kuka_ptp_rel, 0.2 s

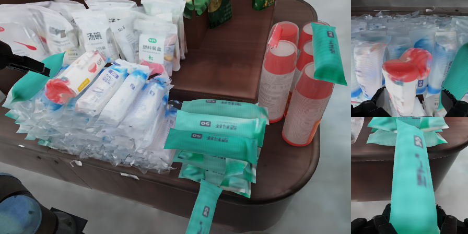R joints 167 -72 153 -179 -128 -102, 96 -79 105, 62 -3 -79, -5 -100 0, 67. L joints 72 -128 112 -103 -81 -15, 370 454 537, 49 2 -87, -1 100 2, 88. Camera -18 -220 965, 55 33 -77, 33 -93 -17

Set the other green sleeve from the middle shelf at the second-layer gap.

R: PTP_REL {A1 -2.45, A2 0.70, A3 0.40, A4 -3.04, A5 0.67, A6 -3.37}
R: GRIP(26.8)
L: GRIP(87.6)
